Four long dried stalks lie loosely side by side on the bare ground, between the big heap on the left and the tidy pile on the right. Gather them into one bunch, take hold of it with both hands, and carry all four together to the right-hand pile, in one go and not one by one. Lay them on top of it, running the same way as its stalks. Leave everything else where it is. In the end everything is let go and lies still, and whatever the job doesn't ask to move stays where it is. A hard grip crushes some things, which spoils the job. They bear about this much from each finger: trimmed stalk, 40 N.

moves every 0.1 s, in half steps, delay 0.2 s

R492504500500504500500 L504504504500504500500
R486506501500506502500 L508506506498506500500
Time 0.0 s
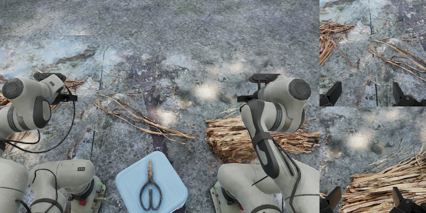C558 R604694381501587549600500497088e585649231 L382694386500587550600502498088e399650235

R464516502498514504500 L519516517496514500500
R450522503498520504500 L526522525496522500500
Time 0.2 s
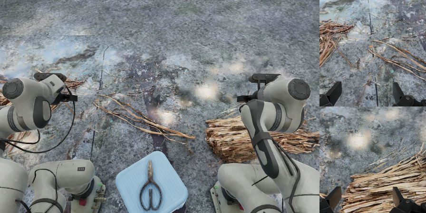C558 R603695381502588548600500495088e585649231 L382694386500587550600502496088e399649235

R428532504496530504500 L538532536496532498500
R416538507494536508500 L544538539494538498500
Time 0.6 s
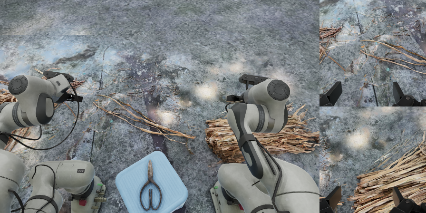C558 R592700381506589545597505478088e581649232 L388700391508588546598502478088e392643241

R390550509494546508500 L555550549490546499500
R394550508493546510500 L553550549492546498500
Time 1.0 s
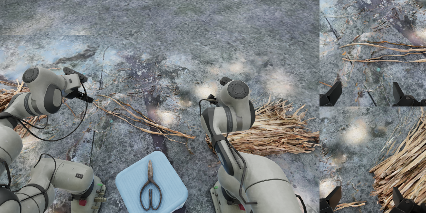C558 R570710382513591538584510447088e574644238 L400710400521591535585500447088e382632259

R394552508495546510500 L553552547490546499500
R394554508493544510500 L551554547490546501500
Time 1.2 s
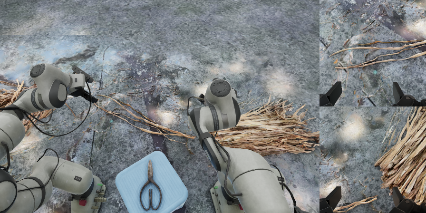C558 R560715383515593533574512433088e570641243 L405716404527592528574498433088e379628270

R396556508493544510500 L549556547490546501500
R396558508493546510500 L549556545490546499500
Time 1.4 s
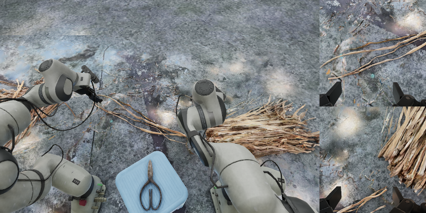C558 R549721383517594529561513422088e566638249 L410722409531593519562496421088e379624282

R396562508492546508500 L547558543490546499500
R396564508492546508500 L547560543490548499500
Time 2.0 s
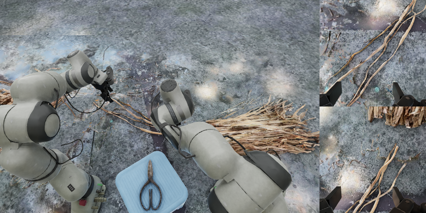C558 R518740385516598513513511401088e553632273 L425741421533594493514487402088e398624318

R412582509493544510500 L530570530490546499500
R420584509493542510500 L528572528490544499500
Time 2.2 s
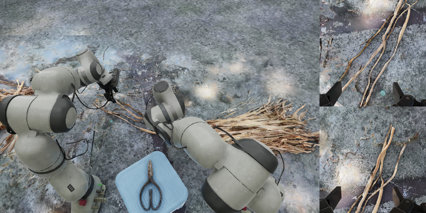C558 R508748385514599509497509400088e548633281 L429748424530594485498485401088e406628327

R438582506494536508500 L519564521492538500500
R448574503496532508500 L515556515492532500500
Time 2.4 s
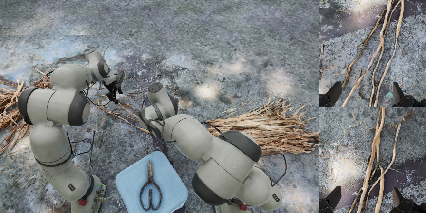C558 R500756386511599504480506402088e541636287 L432756426527593476481481404088e413633337

R468558502496526506500 L507542510494524500500
R480548503496520506500 L502534504496520500500
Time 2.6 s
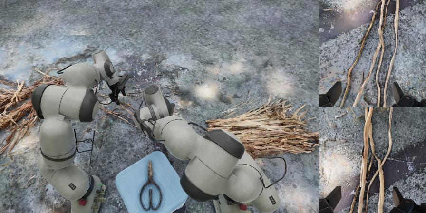C558 R494764386509600501467504406088e534641289 L434763428523593470468478408088e417639343

R490532503498512504500 L498522504498514500500
R494522500500508502500 L500514500498508500500
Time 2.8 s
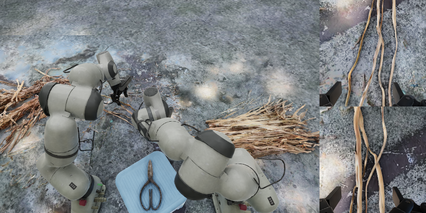C558 R491770386507600499459502409088e530645291 L435767429521592467461477411088e419642347

R496510500 L498504502
R498504500
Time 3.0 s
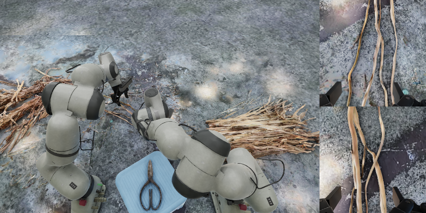C558 R491773386506600498455501411088e529647292 L435769429519592465457476413088e420644348

hold
hold
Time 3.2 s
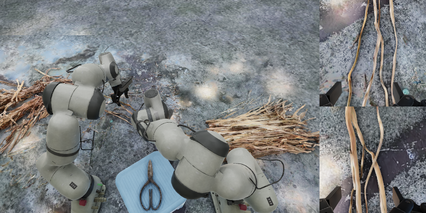C558 R491774386506600498454501411088e528647292 L435769429519592465456476413088e420644349

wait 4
R502502500 L502526502
R506504498 L504550506
R506512498 L504570506
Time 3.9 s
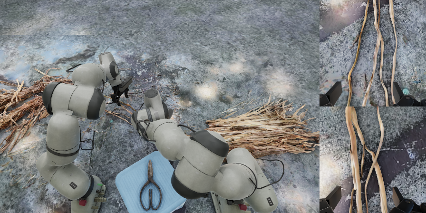C558 R490774386505600498454501411088e528647292 L435770429519592465456476414088e420645350

R504518498 L502568506
R500524500 L500548500
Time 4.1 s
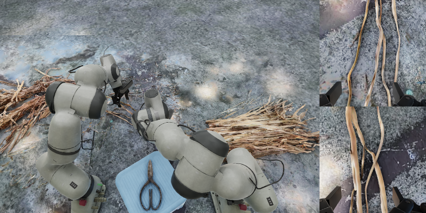C558 R491774386505600498454501411088e528647292 L435776429518592464456475414088e421647352

R500530502 L498536498
R500534502 L493518486
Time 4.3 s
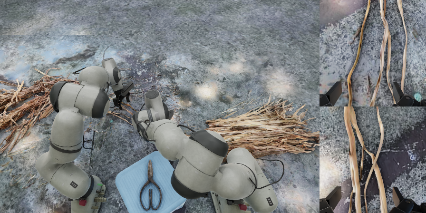C558 R491776386505600498454501411088e528648292 L435783429518592464456475414088e422650354

R498534502 L488508475
R498532502 L486500469
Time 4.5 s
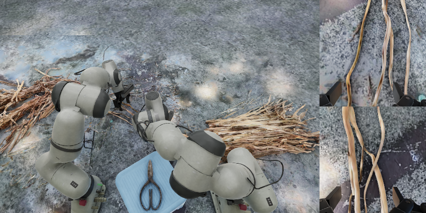C558 R491779386505600498454501411088e526650292 L434786429518592464456475414088e422652355

R498530502 L486498469
R500526502 L486500469
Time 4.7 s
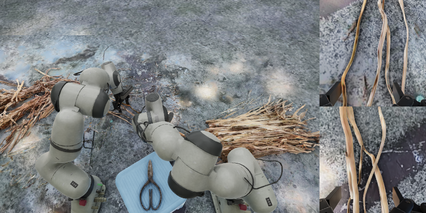C558 R491782386505600498454501411088e525651293 L433787426519591464456475414088e421650355

R500524502 L484500467
R498520500 L484498471
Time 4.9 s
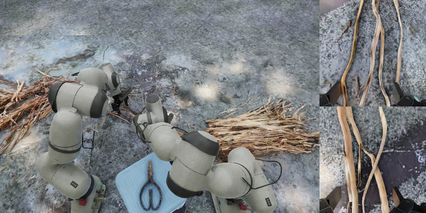C558 R491785386505600498454501411088e523653294 L432786423519591464456475414088e421648353

R498516500 L486498475
R500512502 L491500481
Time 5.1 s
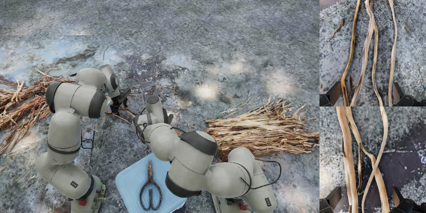C558 R491787386505600498454501411088e522654294 L430786420519591464456475414088e420647352

R500506502 L495500488
R500506502 L498504496512500495500
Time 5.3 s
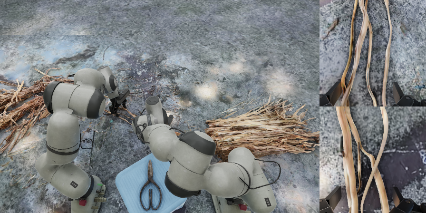C558 R491789386505600498454501411088e522655294 L429786418519591464456475414088e419645351

R498508500 L498510498523500489500
R500508500 L500510494521500489500
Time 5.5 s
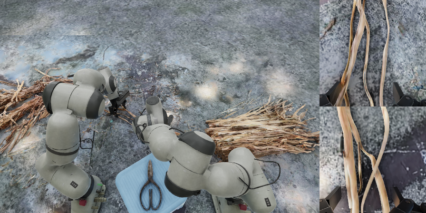C558 R491789386505600498454501411088e522655294 L429787417519592465456476413088e419644350

R500508502 L500510492519500491500
R500504502 L504510504521500489500
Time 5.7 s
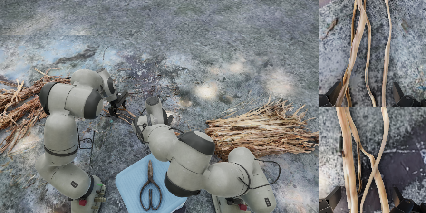C558 R491790386505600498454501411088e521656294 L428788417523593473455485412088e418643348

L502512500519498489500
L496508494510498495500
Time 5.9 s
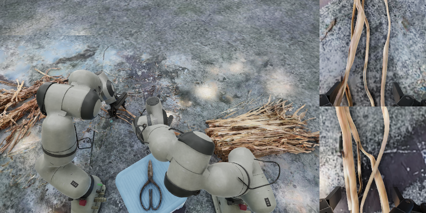C558 R491790386505600498454501411088e521656294 L429788418526594479454493412088e416641347

hold
L504496502
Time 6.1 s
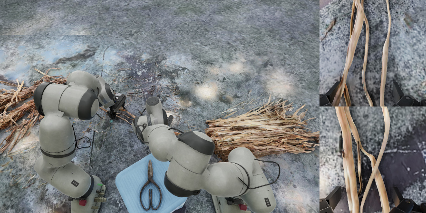C558 R491790386505600498454501411088e521656295 L428790417529594484454499411088e415640346

hold
hold
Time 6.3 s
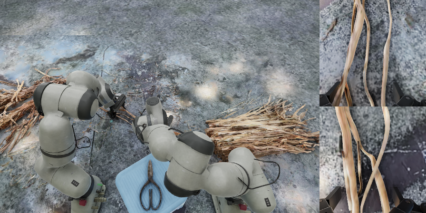C558 R491790386505600498454501411088e521656295 L429790417529594485454500411088e415640346

hold
hold
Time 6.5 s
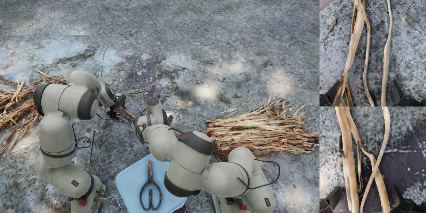C558 R491791386505600498454501411088e521656294 L429790417529594485455500411088e415640346

hold
hold
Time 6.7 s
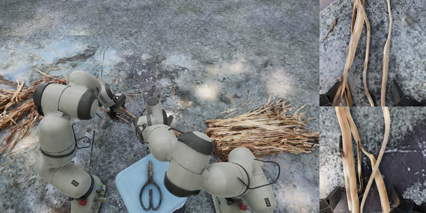C558 R491791386505600498454501411088e521656295 L429790417529595485455500411088e415640346

hold
R500498500500500500489 L498498500500500500489
R500494500500500500489 L498494500500500500489
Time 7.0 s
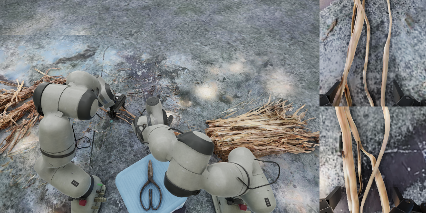C558 R491791386505600498454501411088e521656295 L429790417529595485455500411088e415640346

R498492500500500500480 L498492502500500500479
R500488498500500500488 L498492502500500500488
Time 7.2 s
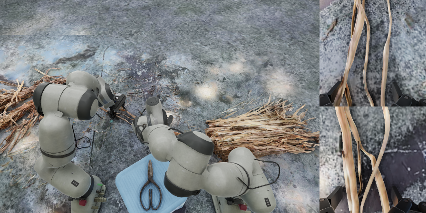C558 R491790386505600498454501411081e521656295 L428789417529595485455500411081e415640346

R500490494498500500479 L498494502498500498478
R502490494498500500488 L500494502498500498488
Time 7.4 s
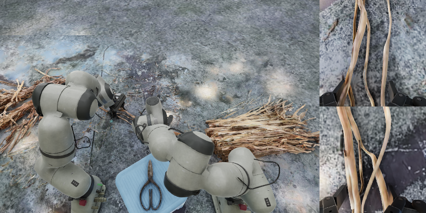C558 R491790386505600499454501411070e521656294 L428789418529595486455500411071e415639345

R502492496500500500477 L500494504500500500475
R502492496500500498487 L500496504500500500485
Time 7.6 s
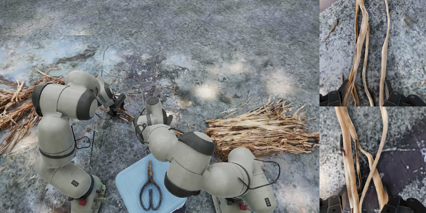C558 R491789386505600498454501411058e521656294 L428788418529595485455500411060e414639345

R502494496500500498474 L500498500500500500473
R502496496500500498484 L498500500500502500481
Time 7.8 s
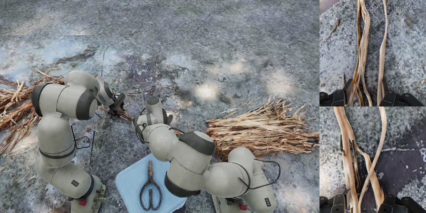C558 R491789386505600498454501411047e522655294 L428787418529595485455500411049e414639345

R504498498500500500472 L500500500500502500475
R504500498500500500478 L500500500500500500481
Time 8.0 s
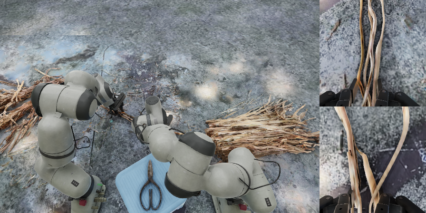C558 R490788386505600498454501411037e522655294 L428787418529595485455500411034e414639345

R504500498500500500468 L500500500500500500470
R504500498500500500469 L500500500500500500470
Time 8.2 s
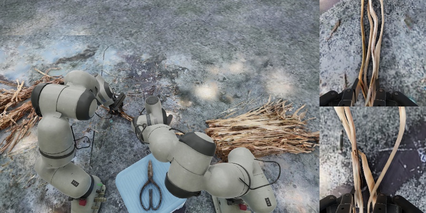C558 R490788386505600498454501411032e522655294 L428787418529595485454500411030e414639345

R504502498500500500469 L500500500500500500470
R504502498
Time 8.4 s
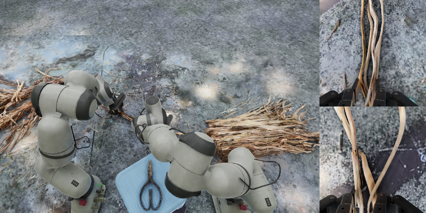C558 R490788386505600498454501411032e522655293 L428787418529595485454500411030e414639345

R504502498
R504502498
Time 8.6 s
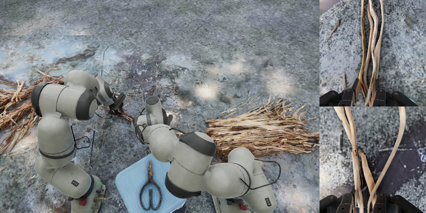C558 R490788386505600499454501411031e522655293 L428787418529595485454500411029e414639345

R504502498
R504502498
R504502498
R504502498
R504502498
R504502498
R504502498
R504502498
R504502498
R504500498508500494490
R504498498517500489490
R504496498523500487490
R504496500523500487471
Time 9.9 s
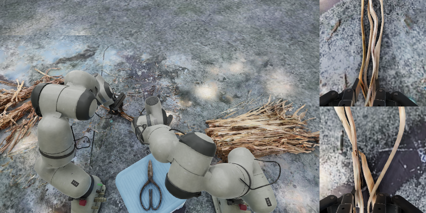C558 R490787386506600501455504411030e522655291 L428787418529595485454500411029e414639345

R504498500517500489473
R504498500515502491474
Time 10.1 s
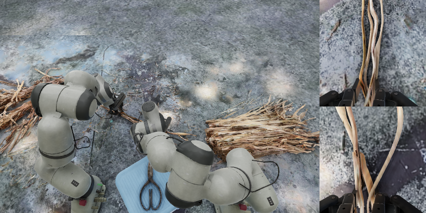C558 R490787386511599510455514412027e521657286 L428787418529595485454500411028e414639345

R504498500510502495475
R504498500504502498475
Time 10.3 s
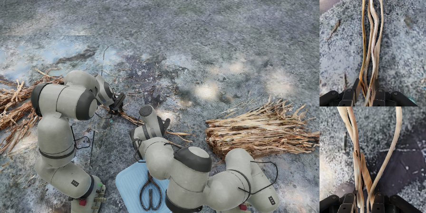C558 R490787386514598516456521413026e520660281 L428787418529595485454500411028e414639345

R504502500488502505490
R504504500475500512490
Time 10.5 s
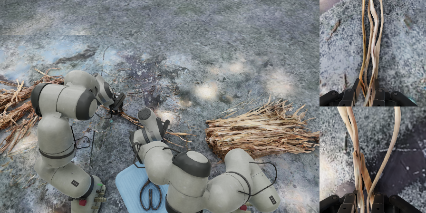C558 R490787386515597520456524413025e519661279 L428787418529595485454500411028e414639345

R504506500465500516490
R502510500465500516490
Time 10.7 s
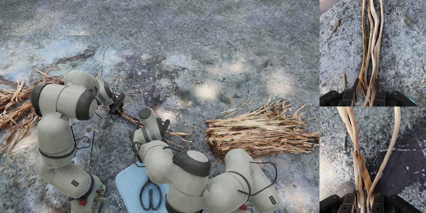C558 R491787386513598516456520413025e520659282 L428787418529595485455500411028e414639345

R502512498482500507490
R502514498
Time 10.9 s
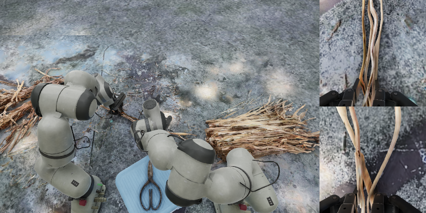C558 R491786386507600503455506411025e522656289 L428787418529595486455500411028e414639345

R502512498
R502512498
